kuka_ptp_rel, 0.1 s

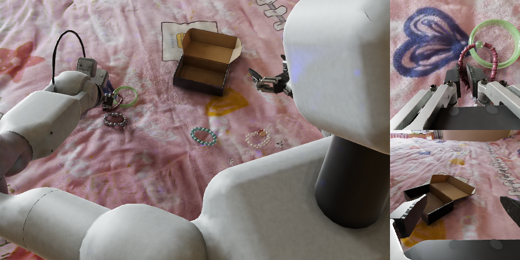R joints -79 77 31 115 12 -22 -6, 535 -200 156, 94 17 -28, 17 -98 0, 100. L joints -10 -48 72 -70 -83 30 -4, 661 228 9, 47 -18 -86, -48 -87 -8, 11. Camera -133 220 1021, 51 -17 -84, -33 -94 -1

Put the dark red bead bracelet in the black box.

L: PTP_REL {A1 0.07, A2 -0.01, A3 -0.04, A4 -0.07, A5 -0.16, A6 -0.02, A7 -0.04}
L: GRIP(0.0)
